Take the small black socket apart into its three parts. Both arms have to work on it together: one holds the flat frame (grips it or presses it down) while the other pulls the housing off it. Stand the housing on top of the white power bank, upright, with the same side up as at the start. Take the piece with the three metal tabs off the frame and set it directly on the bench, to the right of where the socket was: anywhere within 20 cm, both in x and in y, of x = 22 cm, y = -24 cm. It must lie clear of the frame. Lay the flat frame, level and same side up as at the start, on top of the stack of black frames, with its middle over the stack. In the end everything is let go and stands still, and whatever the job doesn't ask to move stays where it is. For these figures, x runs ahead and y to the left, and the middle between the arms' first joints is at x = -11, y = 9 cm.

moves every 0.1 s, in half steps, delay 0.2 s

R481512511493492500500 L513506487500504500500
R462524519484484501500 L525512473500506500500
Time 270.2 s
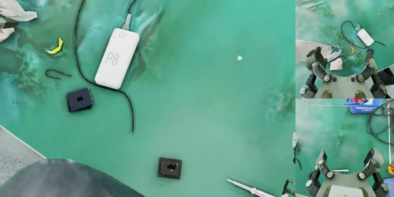C579 R585708270533561572590504456121e526700163 L428703342566560544557498418121e381685239

R449532528478480500500 L550526449500512500490e491492465
R447532532478478500500 L567536432501518502490e488488455
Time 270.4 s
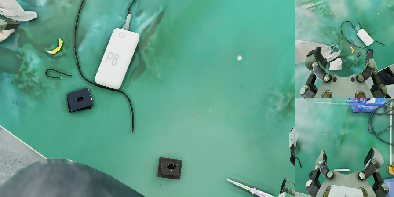C579 R582710271530564571591503459121e527700164 L429704340567560543555498417121e381685238

R442534532478476500500 L577546414498522504486
R444534531478476500500 L583544409498522501491
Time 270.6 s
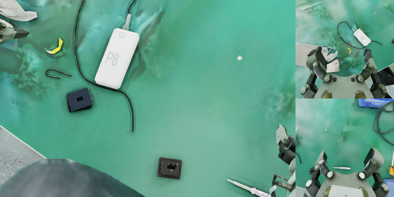C579 R577713274524569568594500466121e529700166 L435706335569560541551499414115e381685234

R442534532476476500500e536496538 L586542410500522500487e503492454
R443532534476476500500e538492544 L587542411499522498491e491486462
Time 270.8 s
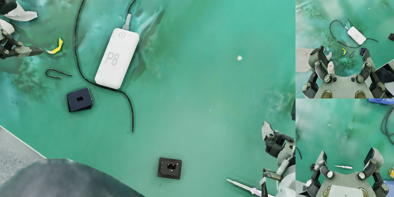C579 R571717277518575564597498474121e532700170 L443711326571561535545500410106e381684229

R445532533478476500500 L584546406497522502486
R444534531478476500500 L585544408498522501491
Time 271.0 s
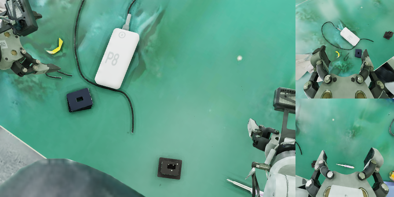C579 R564721280513580558598497483121e535699174 L452715318574561530538500407098e382684224

R440534533477476501500 L588540409500522500487e498492482
R439532535477476501500e535482558 L586542410498522501491e482488495
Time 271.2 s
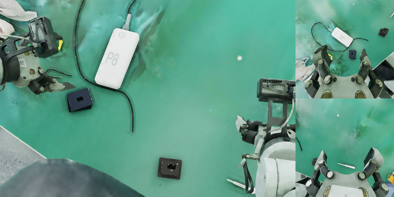C579 R559724283508585552600495492121e537699179 L460720308575562524530500405090e383684221

R439530535477476501500e578464553 L584544404498526501486
R450534529477476499500 L587542407499524498490
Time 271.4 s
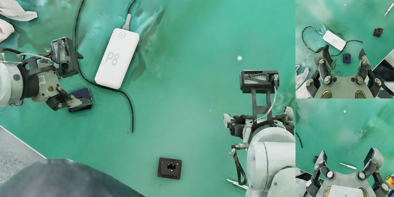C579 R552728286503589545600496501121e539697185 L469724300576562519524501403082e384683219

R460534527477476494500 L588542409497522499487e496504519
R452534528476476497500e542452576 L586540410498522501491e490506536
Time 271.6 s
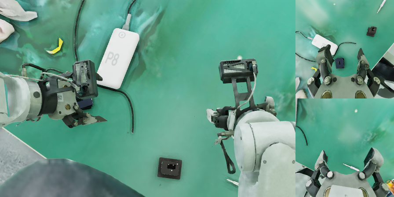C579 R545731290498592538600499510121e546694190 L477729290577562512515501401074e383683219

R460528527479480497500 L582542407501524502487
R469522526484484499500 L585540408500522500491
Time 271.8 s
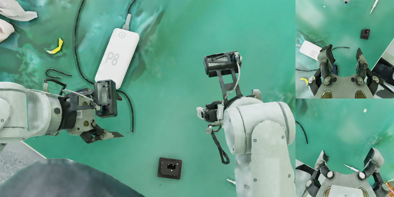C579 R539735292495595529598500519121e550690197 L486733282578563506508500400066e384684221

R479510515492490498500 L578536420498520501489e526522528
R492502506e520478515 L569530431500518500493e524520532
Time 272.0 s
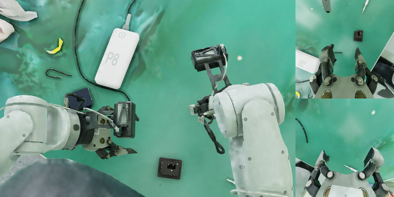C579 R536738295494597522597500525121e552687203 L494738272577563500500501400058e385685223

Re529478507 L545522452500514500494
R512500499 L529512468499508498500
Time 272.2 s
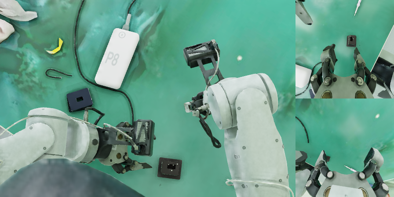C579 R533739296493598520596501528121e552685207 L502741264577563495493501400051e388687225

R507500500 L514504488
L507502495
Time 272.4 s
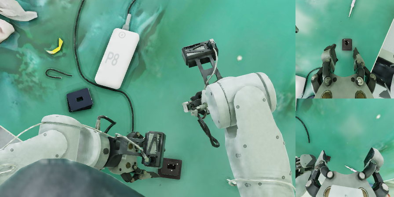C579 R533739296493598520596501528121e554683207 L506744260577563492489500401048e390689227

hold
hold
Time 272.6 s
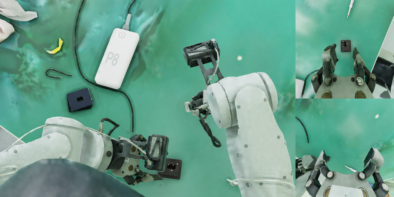C579 R534739296494598520596500528121e555683207 L507744259577563491488501401047e391689227

hold
hold
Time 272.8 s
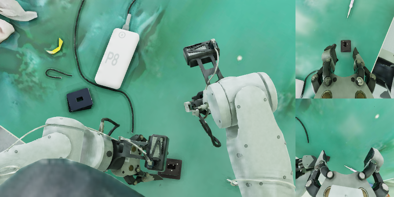C579 R534739296494598520596500528121e555683207 L507744259577563491488501401047e391689227

hold
hold
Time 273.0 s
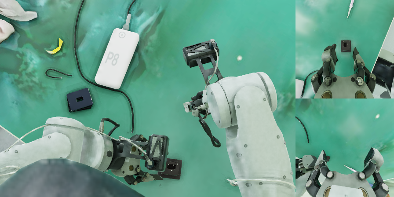C579 R534739296494598520596500528121e555683207 L507744259577563491488501401047e391689227

L521510498
L540520495
L534526493
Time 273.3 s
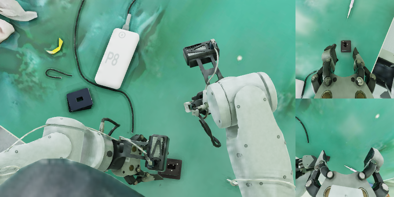C579 R534739296494598520596500528121e555683207 L507744259577563491488501401047e392690227

L517532496
L504530499
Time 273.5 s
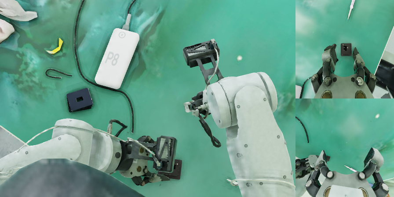C579 R534739296494598520596500528121e555683207 L512747258577563491488501401047e395691228

L502522499
L500510500501500502472
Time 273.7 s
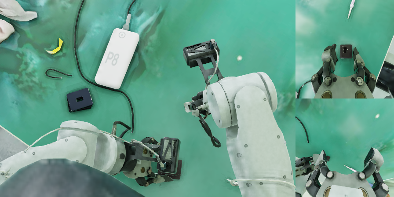C579 R534739296494598520596500528121e555683207 L513750258577563491488501401047e396692228

L500504500501500502472
L500500500500500500483
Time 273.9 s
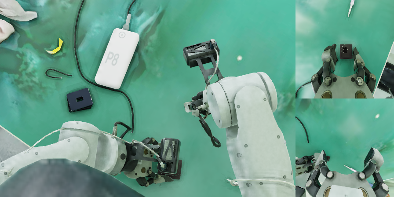C579 R534739296494598520596500528121e555683207 L513752258577563491488501401042e396692229

L500498500500500500489
L500500500500500500489
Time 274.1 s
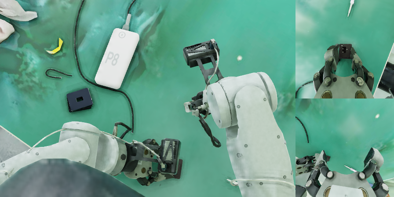C579 R534739296494598520596500528121e555683207 L513752258577563491488501401032e397692229

L500500500500500500489
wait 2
L500486500
L500474500
L500460500
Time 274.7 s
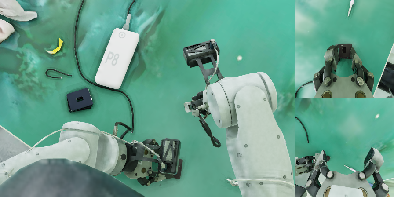C579 R534739296494598520596500528121e555683207 L513752258577564492488501401032e397692229

L498456501
L500472500
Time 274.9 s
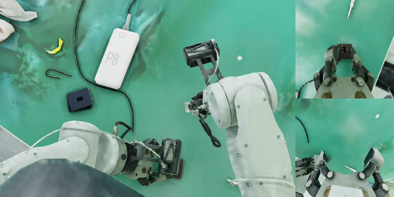C579 R534739296494598520596500528121e555683207 L513748258577564491488501401032e396692228

L500492500e493500507
Le494500509
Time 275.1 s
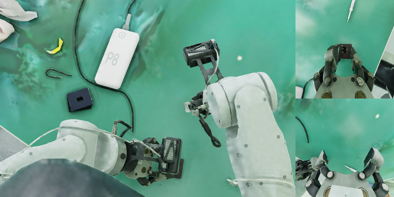C579 R534739296494598520596500528121e555683207 L513744258577564492488501401032e396691227

hold
hold
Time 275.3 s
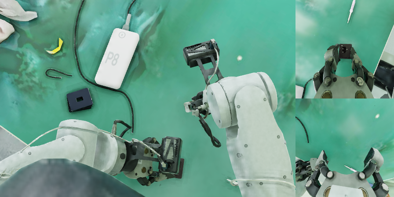C579 R534739296494598520596500528121e555683207 L513744258577563492488501401032e396691228

hold
L477500516498494501490
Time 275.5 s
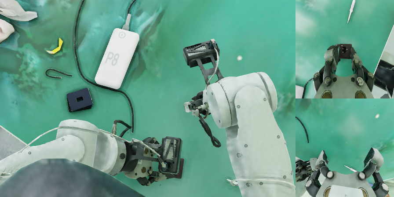C579 R534739296494598520596500528121e555683207 L513744258577563492488501401032e395691228

R502502499 L455500533498488501490
R473506504 L420504560500480500490
R446508510e499486523 L398504574500474500490
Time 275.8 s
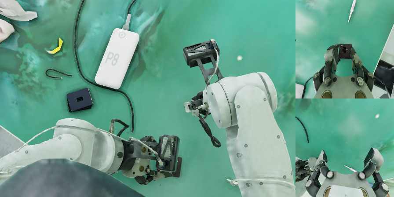C579 R534739296494598520596500528121e555683207 L510744260577563493491501400032e393690228

R410512518501496502500e483484536 L385508583501472502490
R401512522 L385506583501472502490
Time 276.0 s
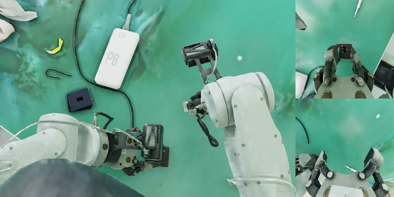C579 R531740296494598520596501527121e554682208 L502744266578563499498500400032e388688227

R385514523 L381506584499472503490
R378514523498494501500 L381504584501472502490
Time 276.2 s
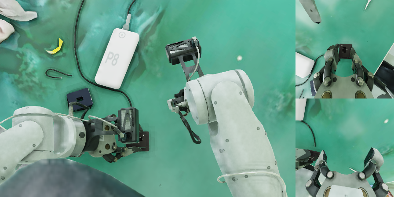C579 R522741298494598520596501527121e552681212 L491744275578563507508500400032e381684225

R378516523498494501500e432486549 L387504582501472502490
R379514525e431482547 L392506576499474503490
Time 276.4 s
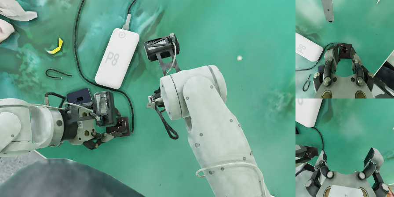C579 R511743301494598520596500528121e546681216 L479744284576563514518500402032e376680224

R400514524 L419504558501480502490
R417516523 L442504540501486502490
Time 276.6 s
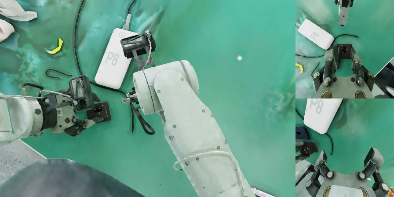C579 R499745303493598519596501529121e539680221 L468745292575563522528500404032e373677222

R436520524 L472502519500494500490
R445520526 L488502508
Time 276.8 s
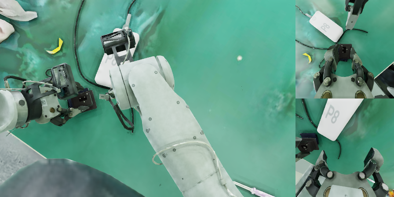C579 R490747305493598519595501530121e532678225 L461745297573563527534501406032e372675222

R470510516
R486500505e494490509
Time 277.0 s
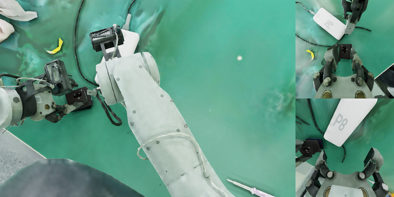C579 R484749308493598519595501530121e526676227 L459745299572563528535501406032e371675222

hold
hold
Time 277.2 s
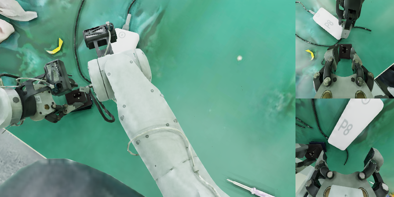C579 R481750309493598519595501530121e522675229 L459745299572563528535501406032e371675222

hold
hold
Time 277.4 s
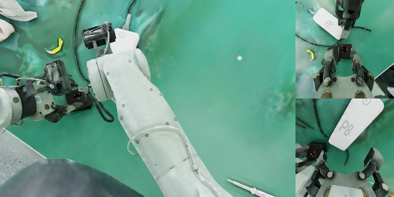C579 R481750309493598519595501530121e523674229 L459745299572563528535501406032e371675222

hold
R489510498 L498508501
R477520494 L495518503
R470524491 L498518504
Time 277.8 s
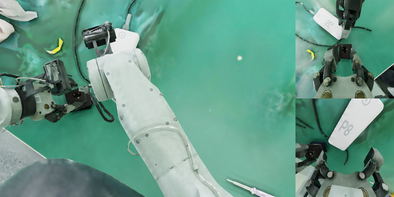C579 R481750309493598519595501530121e522674229 L459745299572563528535501406032e371675222

R473522492 L503512501
R485518496 L503504498
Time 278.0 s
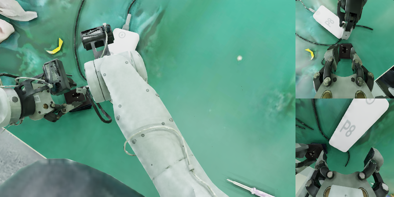C579 R479752309493598519595501530121e520674229 L458747299572563528536501407032e371675222

R492512496 L502502499
R496510498
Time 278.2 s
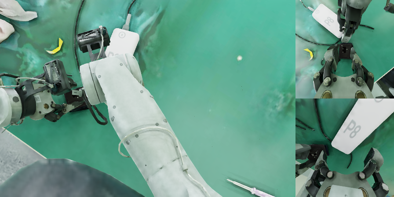C579 R478754308493598519595501530121e518674229 L458748300572563528536501407032e372675223

R497510499
R497506499 L502494499
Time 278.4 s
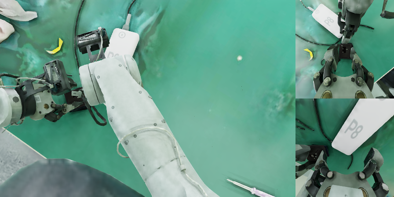C579 R477756308493598519595501530121e517674229 L458748300572563528536501407032e372675223

R496504498 L503488498
R496502498e508494504 L503482498
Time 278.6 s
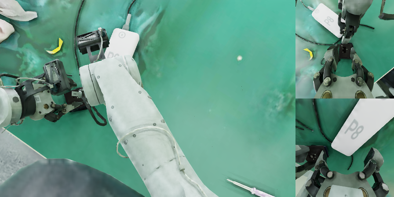C579 R477756308493598519595501530121e517674229 L458748300572563528536501407032e371675223

R499502498e509494506 L504480499
R504502499 L504468502
